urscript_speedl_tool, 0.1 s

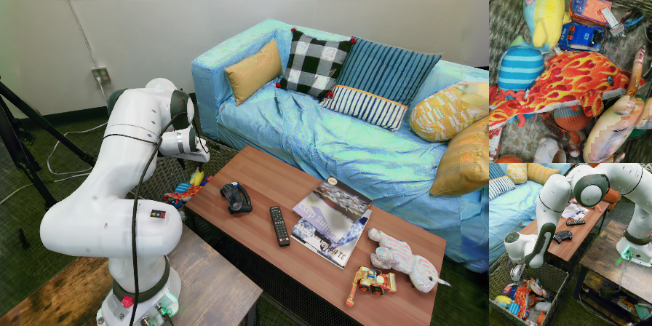R -263 1001 881, 0 100 0, 97 0 -24, 85. Camera 1382, 0 73 68, 100 0 0

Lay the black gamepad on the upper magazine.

speedl(in_tool([-0.003, 0.002, -0.074, 0.00, 0.00, 0.00]), a=5)
rq_move(0)
